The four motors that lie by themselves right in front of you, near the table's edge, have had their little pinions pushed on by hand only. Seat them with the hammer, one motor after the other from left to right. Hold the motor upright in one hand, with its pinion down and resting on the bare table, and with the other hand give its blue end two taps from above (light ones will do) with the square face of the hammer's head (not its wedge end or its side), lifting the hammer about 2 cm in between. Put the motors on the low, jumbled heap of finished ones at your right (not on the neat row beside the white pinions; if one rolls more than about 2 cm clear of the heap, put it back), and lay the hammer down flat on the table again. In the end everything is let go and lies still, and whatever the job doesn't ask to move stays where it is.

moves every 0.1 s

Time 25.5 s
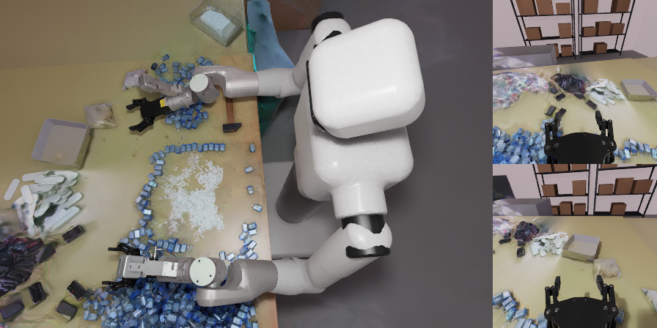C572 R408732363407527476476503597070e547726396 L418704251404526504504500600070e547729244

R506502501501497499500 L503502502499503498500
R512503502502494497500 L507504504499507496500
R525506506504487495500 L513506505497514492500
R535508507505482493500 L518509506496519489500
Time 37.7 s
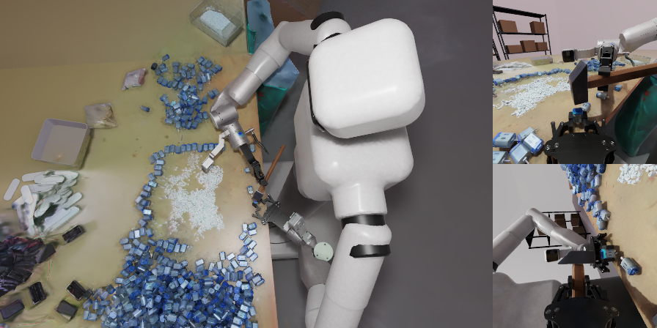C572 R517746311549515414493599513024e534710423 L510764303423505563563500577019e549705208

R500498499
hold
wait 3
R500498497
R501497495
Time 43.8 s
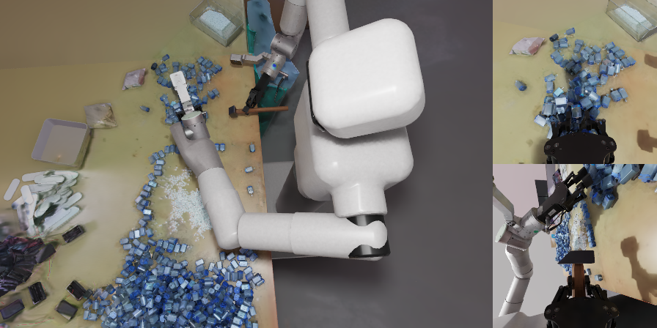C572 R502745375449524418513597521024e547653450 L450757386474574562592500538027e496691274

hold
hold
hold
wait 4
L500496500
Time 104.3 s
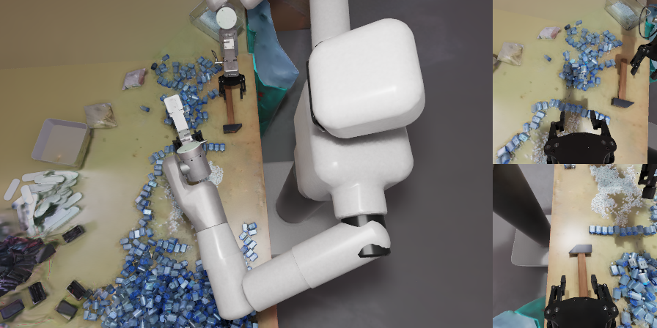C572 R491744389506582443400500490050e550648450 L455732349475577558592500539050e499684237

done
